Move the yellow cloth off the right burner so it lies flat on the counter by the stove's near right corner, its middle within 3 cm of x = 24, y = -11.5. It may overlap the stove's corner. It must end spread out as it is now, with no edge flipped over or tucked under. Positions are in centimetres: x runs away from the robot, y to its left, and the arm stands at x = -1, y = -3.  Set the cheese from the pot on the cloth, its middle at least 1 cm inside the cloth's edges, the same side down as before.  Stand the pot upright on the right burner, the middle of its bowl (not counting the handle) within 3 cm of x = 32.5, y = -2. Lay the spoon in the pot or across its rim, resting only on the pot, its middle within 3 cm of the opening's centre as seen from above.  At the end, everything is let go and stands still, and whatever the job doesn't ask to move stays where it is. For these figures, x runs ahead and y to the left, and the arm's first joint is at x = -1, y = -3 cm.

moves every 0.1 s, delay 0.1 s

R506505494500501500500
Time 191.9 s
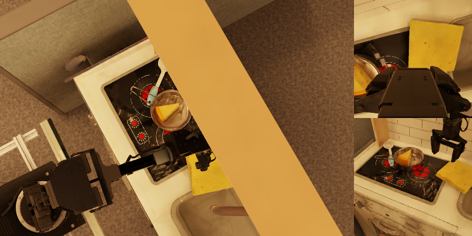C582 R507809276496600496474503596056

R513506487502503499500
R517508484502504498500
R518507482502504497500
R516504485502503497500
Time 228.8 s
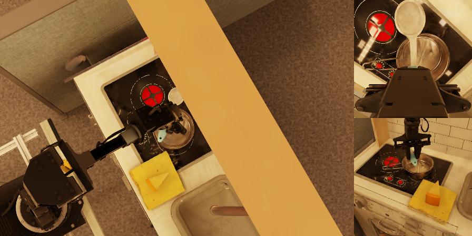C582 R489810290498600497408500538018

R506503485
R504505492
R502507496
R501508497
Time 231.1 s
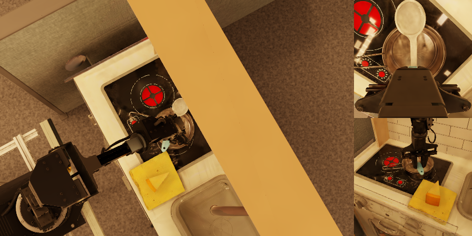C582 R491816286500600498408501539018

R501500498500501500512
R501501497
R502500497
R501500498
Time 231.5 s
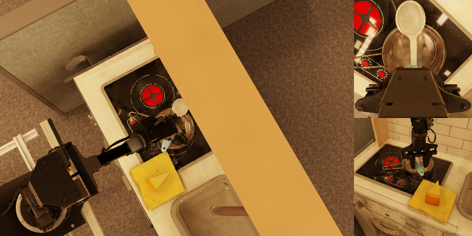C582 R491816286500600498408501539031

R501501497
R502489498
R502477498
R496466494
R493457493
R490464491
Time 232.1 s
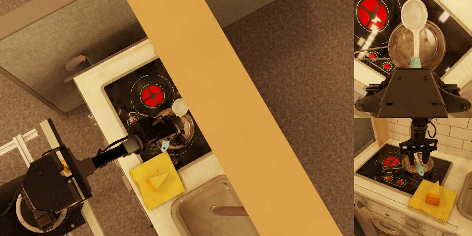C582 R489809284497600496408499539031

R489474491
R493486494
R497494496
R499499497
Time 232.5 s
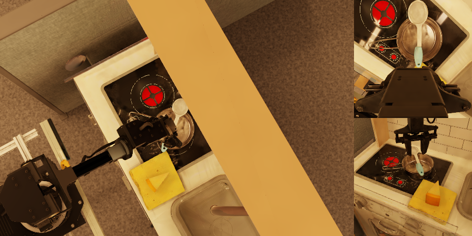C582 R486800283500600498408500539031

R499499497
R500499497
R500499497
R500499497
R500499497
R500499497
R499499497
R499499497
R500499498
R500499498
R500499498
R500499498
R500499498
R500499498
R500499498
R500499498
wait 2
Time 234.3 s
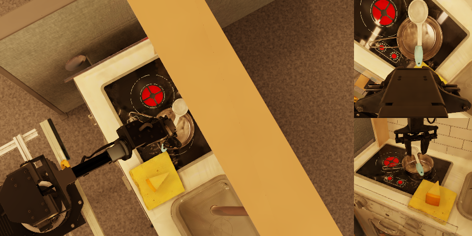C582 R486800283500600498408500539031

hold
hold
hold
hold
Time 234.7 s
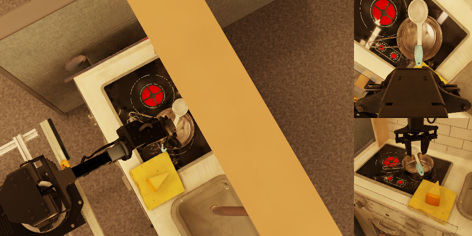C582 R486800283499600498408500539031

done
